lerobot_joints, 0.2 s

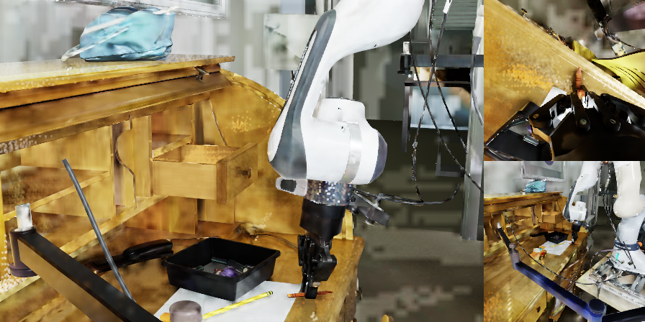R joints -8 19 3 -148 43 172 -97, 430 -64 17, 11 10 -99, -77 64 -2, 9. Camera -77 824 468, 58 -79 -21, -80 -59 0
{"j1.pos": -7.7, "j2.pos": 19.3, "j3.pos": 3.2, "j4.pos": -148.4, "j5.pos": 43.2, "j6.pos": 172.4, "j7.pos": -96.7, "grip.pos": 11}

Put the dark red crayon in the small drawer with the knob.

{"j1.pos": -2.7, "j2.pos": 10.5, "j3.pos": -3.7, "j4.pos": -152.1, "j5.pos": 34.3, "j6.pos": 166.6, "j7.pos": -88.6, "grip.pos": 0}
